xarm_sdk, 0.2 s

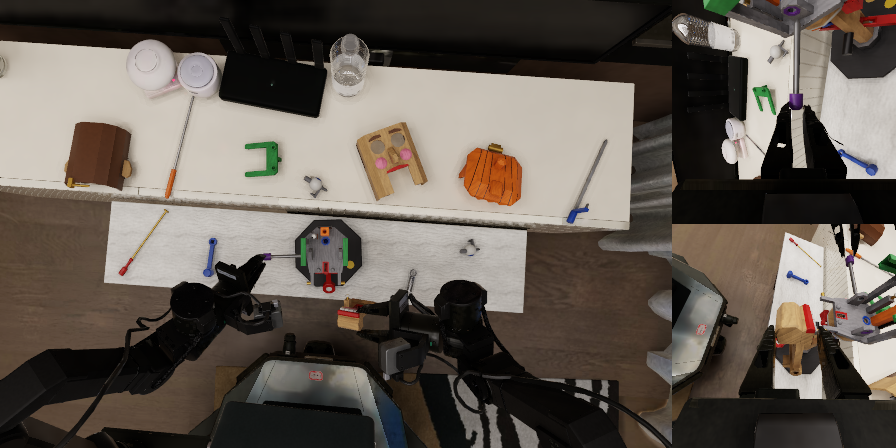R 257 -89 149, 1 90 -43, 96 12 27, 36. L 344 103 122, 67 -42 -62, -70 -7 -71, 12. Camera 384 -34 870, 5 1 -100, 8 -100 -1
right.set_servo_cartesian([256.6, -89.1, 148.9, 147.4, -59.7, 125.8])
right.set_gripper_position(314)
left.set_servo_cartesian([344.0, 103.3, 121.9, -131.2, -19.8, -105.5])
left.set_gripper_position(109)

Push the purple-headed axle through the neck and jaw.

right.set_servo_cartesian([253.3, -82.5, 159.4, 132.4, -56.0, 143.2])
right.set_gripper_position(0)
left.set_servo_cartesian([343.9, 103.4, 121.7, -131.3, -19.8, -105.5])
left.set_gripper_position(0)
